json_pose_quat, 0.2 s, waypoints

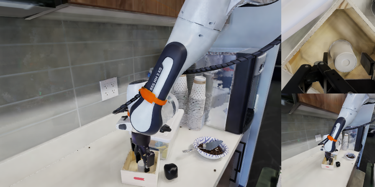R 477 106 45, -2 0 -100, -97 23 2, 58. Camera 100 469 526, 68 -66 -32, -71 -71 -4
{"arm": {"position": [0.477, 0.106, 0.045], "rotation": [0.008, 0.618, -0.786, -0.007], "gripper": 0.058}}

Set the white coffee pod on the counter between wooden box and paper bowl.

{"arm": {"position": [0.478, 0.106, 0.043], "rotation": [0.002, 0.618, -0.786, -0.005]}}
